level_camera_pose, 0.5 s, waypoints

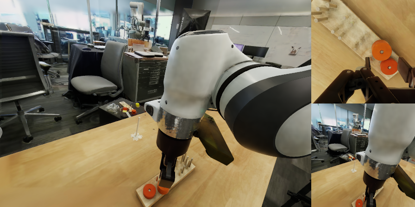R 64 326 223, -1 100 2, -15 1 -99, 48. Camera 399, 6 45 89, 99 -12 0
R516582306499600502485501401048

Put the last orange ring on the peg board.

R518571305501600500486500401047
